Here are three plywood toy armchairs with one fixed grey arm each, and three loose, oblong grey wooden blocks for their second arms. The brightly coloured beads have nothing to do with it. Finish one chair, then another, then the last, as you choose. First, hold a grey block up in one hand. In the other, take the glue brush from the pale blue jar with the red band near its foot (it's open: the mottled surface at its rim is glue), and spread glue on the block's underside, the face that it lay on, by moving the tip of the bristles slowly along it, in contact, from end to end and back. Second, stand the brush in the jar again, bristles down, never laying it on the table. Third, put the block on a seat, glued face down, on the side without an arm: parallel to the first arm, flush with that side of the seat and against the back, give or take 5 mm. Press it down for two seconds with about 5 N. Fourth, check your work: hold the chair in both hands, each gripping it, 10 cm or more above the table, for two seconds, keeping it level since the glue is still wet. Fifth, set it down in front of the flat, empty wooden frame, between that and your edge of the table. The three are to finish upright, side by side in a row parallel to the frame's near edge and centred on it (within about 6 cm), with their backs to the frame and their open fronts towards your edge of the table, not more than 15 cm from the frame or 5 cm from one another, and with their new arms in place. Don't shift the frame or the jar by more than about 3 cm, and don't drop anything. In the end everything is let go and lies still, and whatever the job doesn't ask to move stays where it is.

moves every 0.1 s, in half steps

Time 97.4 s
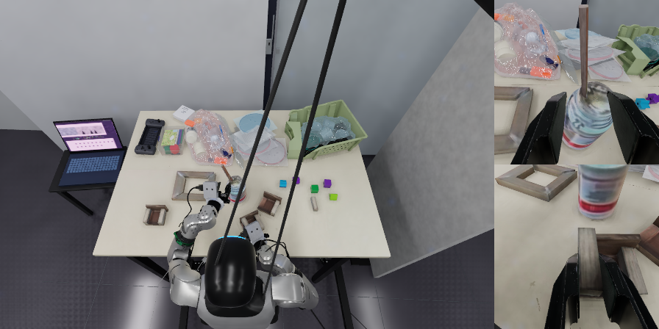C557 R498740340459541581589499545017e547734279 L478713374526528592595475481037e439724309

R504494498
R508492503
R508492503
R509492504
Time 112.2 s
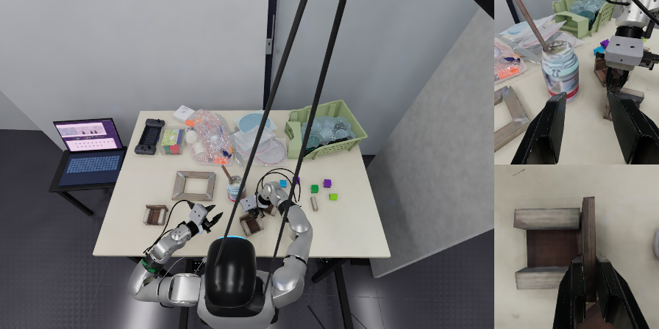C557 R501750355455587479459500591009e540700323 L473717348566531569572499431037e416715284

R485484507503502509495
R485484507503502509495
R485476507502502508507 L510508500501498498500
R488468507502502508500 L522516500501498496500
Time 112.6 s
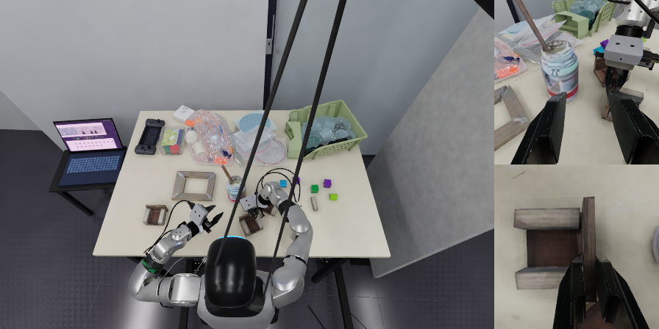C557 R501749355454586479459500591009e541699323 L474718348566530569573498431037e416716285

R496454509503508507500 L544526499501498491500
R500442510503514507500 L562532498503496488500e531542514
R507444512503524507500 L578520495503498492500
R508450513502530508500 L585506495
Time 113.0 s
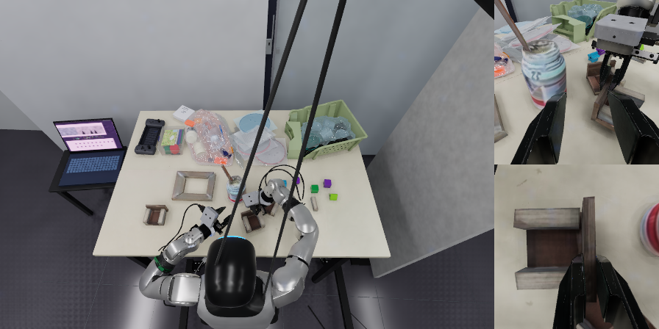C557 R504743356452587484469500595009e545695322 L484721349565525571575495434037e422722289

R504462512502524508500 L566502492
R505462513502526508500 L562500491497504508500
R512458518503532507500 L567486495497506512500
R509462516503528507500 L557486495496508509500
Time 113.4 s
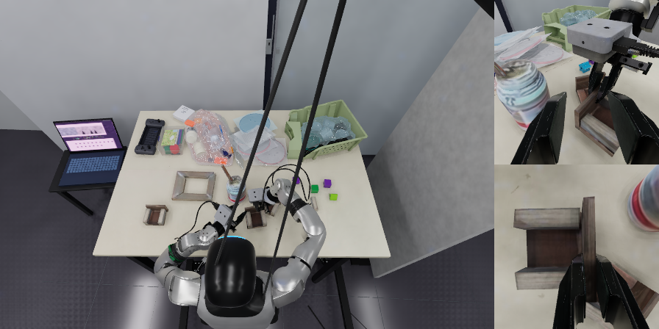C557 R508739358450586492487501599009e550693319 L496717349566525571573498432037e430724301

R507462515503530507500 L536504493492506512500
R512458518504534508500 L528502498493502510500
R520452524504542508500 L527496496498504506500
R516450523503542507500 L515502496
